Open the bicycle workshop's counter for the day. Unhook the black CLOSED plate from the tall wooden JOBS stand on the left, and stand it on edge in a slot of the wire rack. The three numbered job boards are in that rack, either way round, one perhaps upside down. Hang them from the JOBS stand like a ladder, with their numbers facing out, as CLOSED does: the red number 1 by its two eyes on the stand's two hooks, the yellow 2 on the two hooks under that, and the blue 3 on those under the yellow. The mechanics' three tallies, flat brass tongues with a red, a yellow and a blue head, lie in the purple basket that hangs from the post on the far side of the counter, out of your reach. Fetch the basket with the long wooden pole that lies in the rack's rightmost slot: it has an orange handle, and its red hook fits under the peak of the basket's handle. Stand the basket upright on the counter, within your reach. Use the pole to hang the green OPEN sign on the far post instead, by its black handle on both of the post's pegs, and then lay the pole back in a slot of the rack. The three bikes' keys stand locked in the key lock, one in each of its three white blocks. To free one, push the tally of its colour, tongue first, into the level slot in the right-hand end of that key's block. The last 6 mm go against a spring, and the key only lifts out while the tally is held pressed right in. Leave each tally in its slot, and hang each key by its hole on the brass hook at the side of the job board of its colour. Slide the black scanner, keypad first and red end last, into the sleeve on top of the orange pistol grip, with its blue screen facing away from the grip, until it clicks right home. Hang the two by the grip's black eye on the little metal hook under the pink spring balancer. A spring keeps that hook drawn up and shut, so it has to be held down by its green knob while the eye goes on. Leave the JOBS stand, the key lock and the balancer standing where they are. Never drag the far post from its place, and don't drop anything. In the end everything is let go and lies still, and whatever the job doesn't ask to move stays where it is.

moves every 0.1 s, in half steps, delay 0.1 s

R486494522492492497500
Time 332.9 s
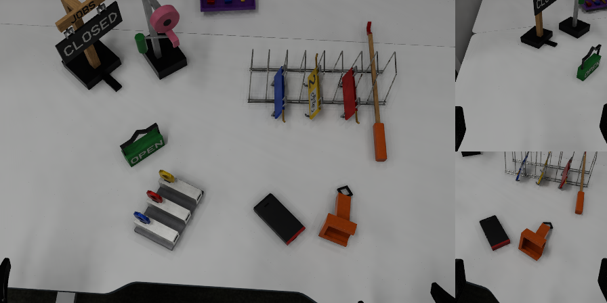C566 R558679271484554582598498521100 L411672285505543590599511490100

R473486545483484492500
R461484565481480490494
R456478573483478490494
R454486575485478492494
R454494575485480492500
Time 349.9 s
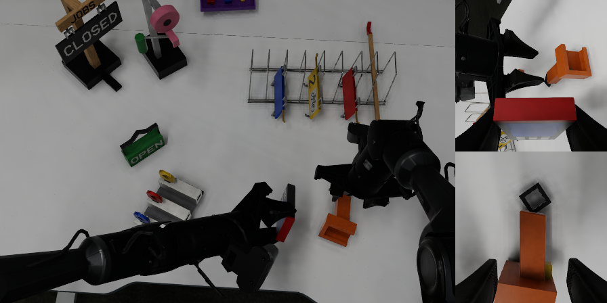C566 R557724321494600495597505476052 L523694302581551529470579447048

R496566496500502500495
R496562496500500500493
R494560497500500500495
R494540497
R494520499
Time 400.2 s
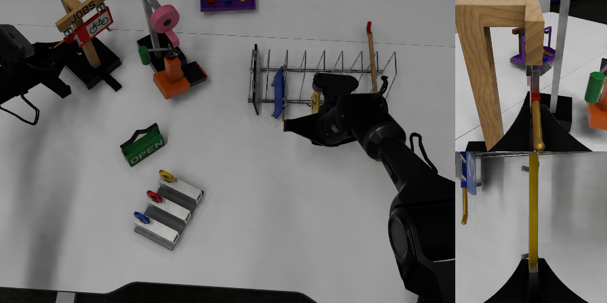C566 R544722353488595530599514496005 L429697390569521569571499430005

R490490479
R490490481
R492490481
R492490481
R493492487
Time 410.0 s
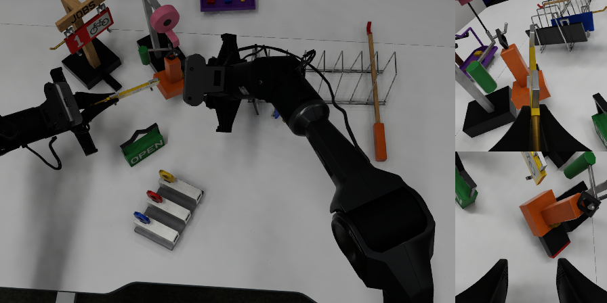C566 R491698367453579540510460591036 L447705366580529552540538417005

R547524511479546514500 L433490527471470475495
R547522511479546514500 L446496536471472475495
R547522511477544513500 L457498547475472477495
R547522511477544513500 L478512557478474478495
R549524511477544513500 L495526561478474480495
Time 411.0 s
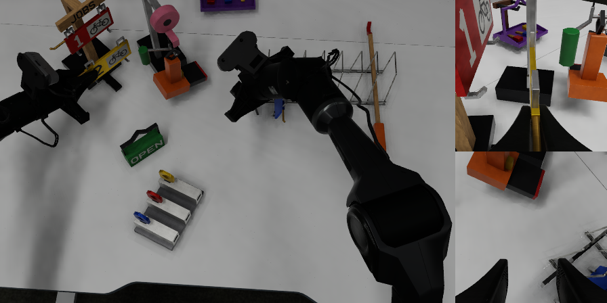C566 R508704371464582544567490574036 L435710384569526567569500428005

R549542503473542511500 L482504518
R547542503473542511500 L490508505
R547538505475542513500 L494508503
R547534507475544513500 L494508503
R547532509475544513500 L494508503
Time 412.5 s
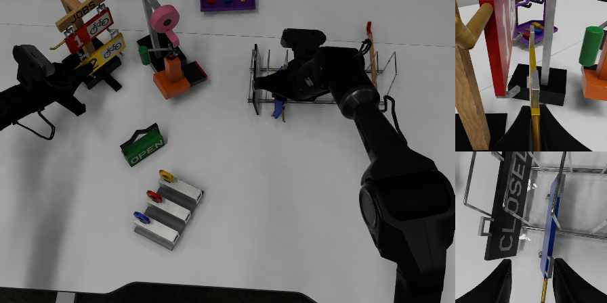C566 R528715375474590535596525509030 L433710387568528568571499429005

R522520502488518503500
R524520501487518505500
R518516500490512503500
R512514499492506501500
R508510499
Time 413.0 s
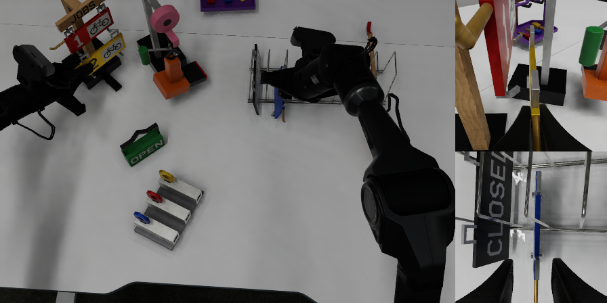C566 R531717375475591533596528498029 L433710387568528568571499429005

R506510497
R506510497
R506510497
R506510499
R504506500
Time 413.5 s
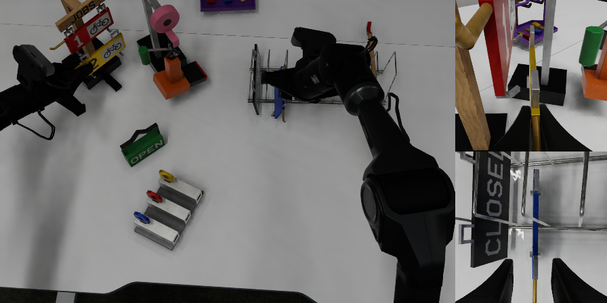C566 R531718375475591532596528497029 L433710387568528568571499429005

hold
hold
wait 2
R491524509 L496498504
R482548518 L493496507
R478564522502500500491 L485496514
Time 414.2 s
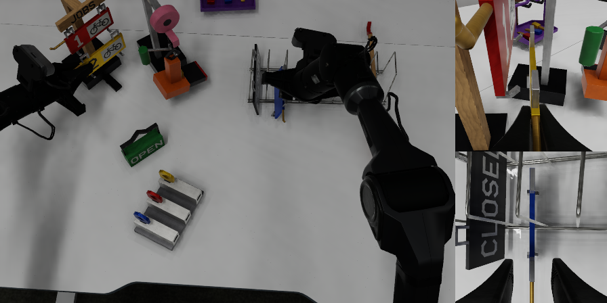C566 R532720376475592531596527496028 L433710387568528568571499429005

R477568525502500500491 L478498522
R478542519 L482498518
R483516514 L489498511
R487498509 L496498504
R489492509506498501500 L500498504
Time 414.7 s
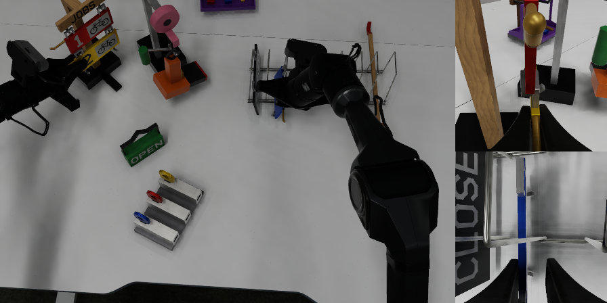C566 R530731378476592529596527495020 L430710389568528568571500430005

R491494507504498502480
R490494505504498502480 L500498504
R494496503504500500493
hold
hold
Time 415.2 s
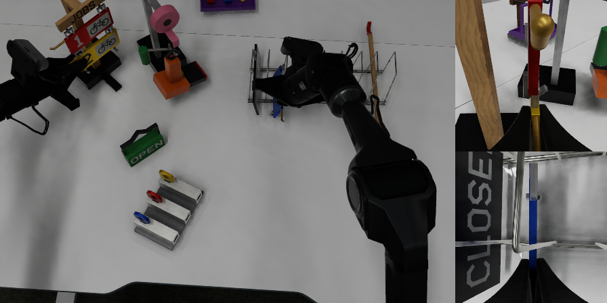C566 R528730379475592531596527497005 L430710390568528568571499429005

hold
L500502500502500500495
L500506500
L500508502
L498508502
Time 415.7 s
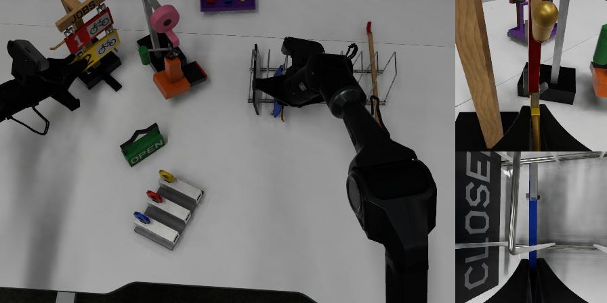C566 R528730379475591532596527496005 L430711390568528568571499429005

R493482495499500488496
R487464491497500476496
R484456480497500476496
R483450472500500482496
R486452461503500490496
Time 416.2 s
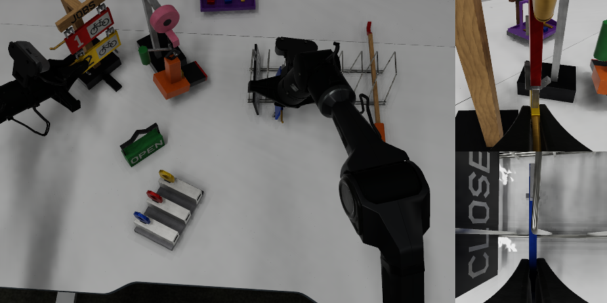C566 R528727377485594530599517496005 L430712390568528568571499429005

R491464453
R495474452
R493482473
R492484481
R492484483
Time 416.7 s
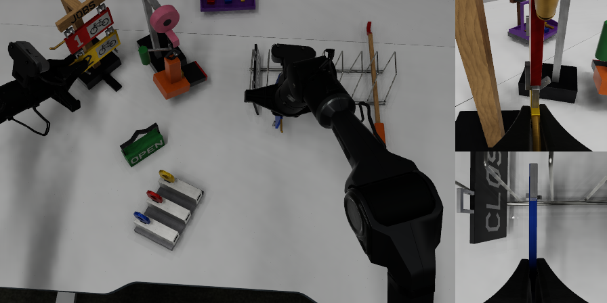C566 R527721368489595530599513496005 L430712390568528568571500429005

R492484481
R492484483
R493484487
R493486487
R493486487
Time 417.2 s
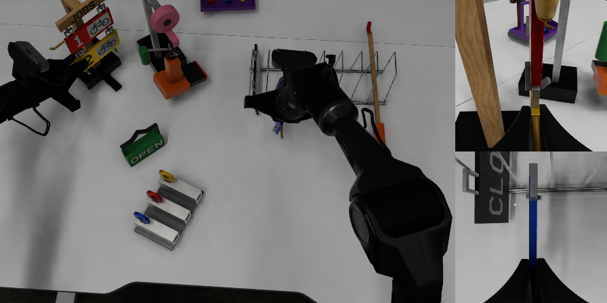C566 R527719364489595530599513496005 L430712390568527568571500429005

R493486489
R491490495
R492492499
R492494503
R494494503
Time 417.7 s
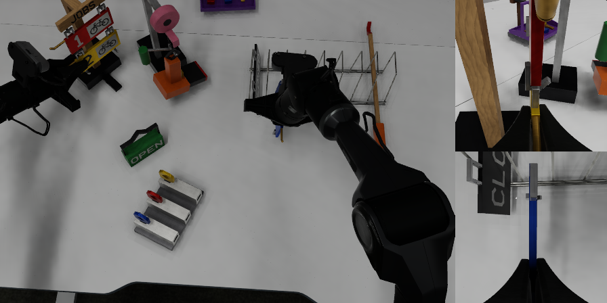C566 R526718362489595530599513496005 L430712390568527568571500429005

R494494503
R494494503
R494494503
R496496502
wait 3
R493470489505500511496 L500500500500500500523
R487444477509500523496 L500500500500500500523
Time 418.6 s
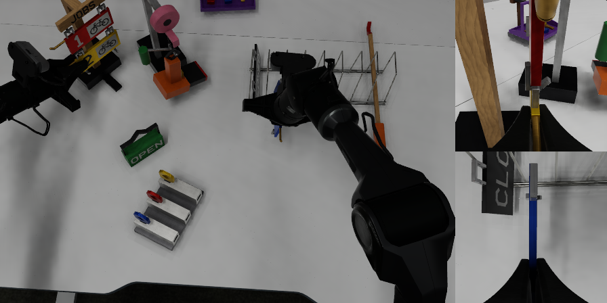C566 R526717362488594531599513496005 L430712390568527568571500429008

R485436473511500529496 L500500500500500500517
R472434479514502533496
R462436484514504537496
R471460491509504525496
R460464500509506525496
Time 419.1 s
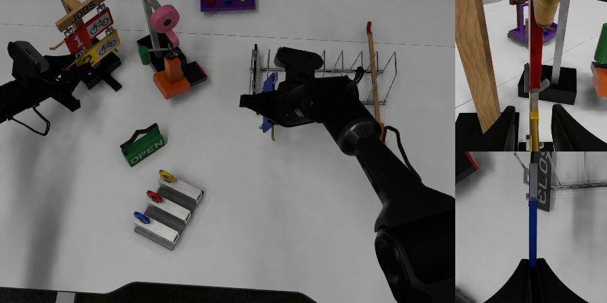C566 R519703358470587540594533498005 L430711390568527568571500429027

R449466508511508529496
R437462513514510535496 L480502480500500500507
R427456514514512537496 L459504458500500500507
R429452516514514539496 L443504442500500500511
R433448515514518539496 L441504436500502502508
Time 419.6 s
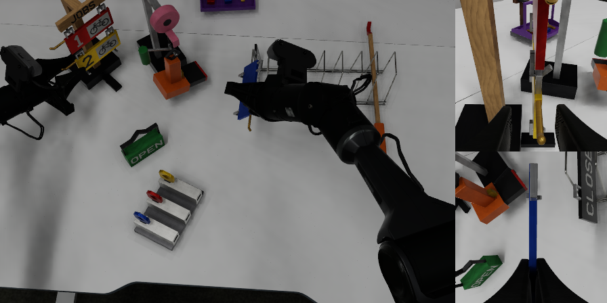C566 R509695360457575550585552495005 L425712387567527569572499431034

R439446517514522539496 L459502440502504504508
R444444518514524541496 L474500445505506506505
R444454524512528539496 L508492445511506511500
R445464530512530539496 L538488442518508516500
R447480534508534535496 L560482443525508523500
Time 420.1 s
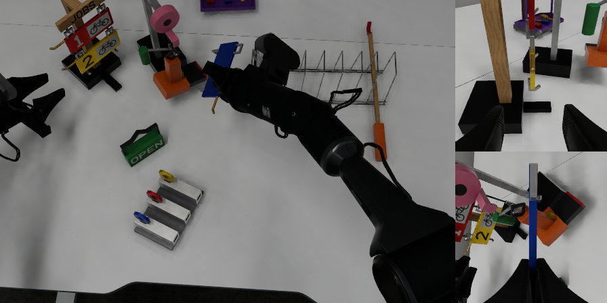C566 R496684364448556565567574490005 L417711376566527570572504431043

R450500536503536532496 L571476450529508525500
R457518533499540528496 L576470458533508529500
R461522530497542526496 L576470463535506530500
R470528523495544525496 L575472472536506534495
R478536517492546521496 L576474480536504534495
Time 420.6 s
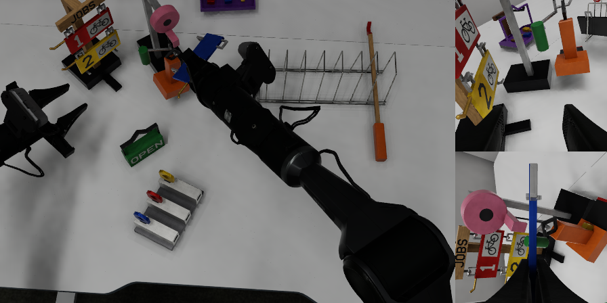C566 R486684369457544579546586477005 L431705366565524572565532431043

R479554508490546515496 L575476484536504534495
R476566501487546511496 L575476488536504534500
R484552500489530507496 L573476488536504534500
R492532499492516503496 L575476488534504535500
R498512502 L571480484532504533495
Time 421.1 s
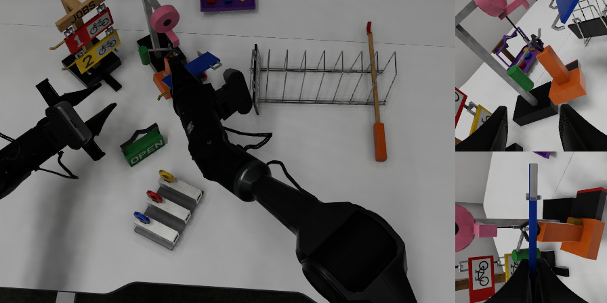C566 R481694369476546585528588461005 L447699364563519575551563441038

R501502506 L563486483527504529495
R503504508 L552490482523502524500
R501506506 L533496486514502517500
R500506504 L527498487509500513500
R498506502 L523500485507500511500
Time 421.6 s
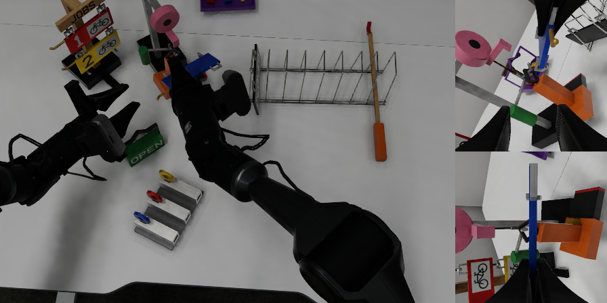C566 R481694369477546586527588460005 L458695362562516577537580453034

R500504502 L525502485507502509500
L523502485507502509500
L521500486507502507500
L521500486507502507500
L521498488505502508500
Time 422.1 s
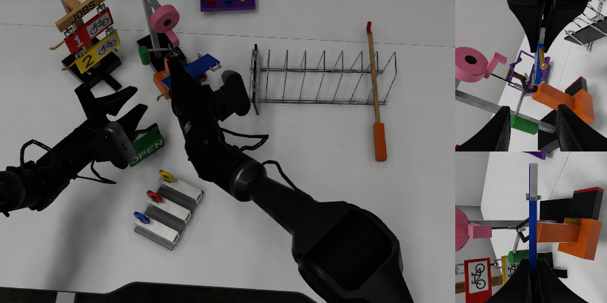C566 R481694369477547586528587460005 L462695360561516577531585458034

L521496488505502506500
L515498490
L509504491
L505506493
L505506493
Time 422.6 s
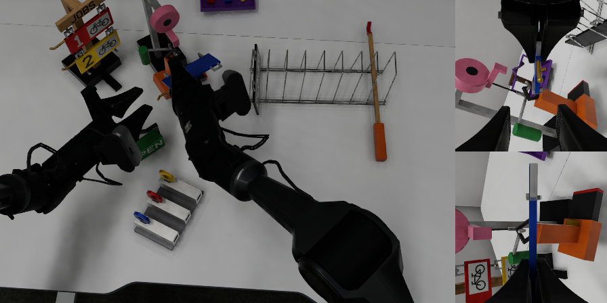C566 R481694369478547586528587460005 L464694359561515578529587461034

L505504493
L505504493
L506504495
L504502498
hold
hold
